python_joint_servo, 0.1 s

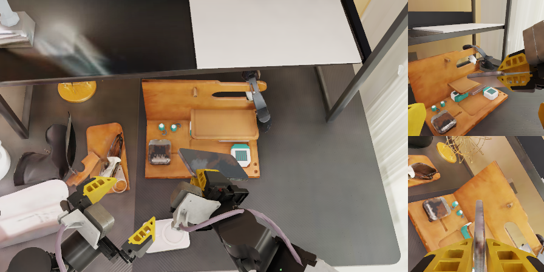R joints 55 59 25 16 29 -41, 253 -49 192, 87 41 -28, 47 -49 73, 9. L joints -46 28 9 19 0 -1, 195 75 225, 70 -71 1, -71 -70 1, 94. Camera -2 0 889, 44 -8 -90, -4 -100 7
right.servo_j([0.962, 1.035, 0.435, 0.276, 0.503, -0.716])
right.gripper.move(0.009)
left.servo_j([-0.805, 0.491, 0.159, 0.336, -0.004, -0.009])
left.gripper.move(0.094)

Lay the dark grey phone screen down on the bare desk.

right.servo_j([0.899, 0.956, 0.481, 0.287, 0.321, -0.514])
right.gripper.move(0.000)
left.servo_j([-0.811, 0.727, 0.194, 0.523, -0.015, -0.011])
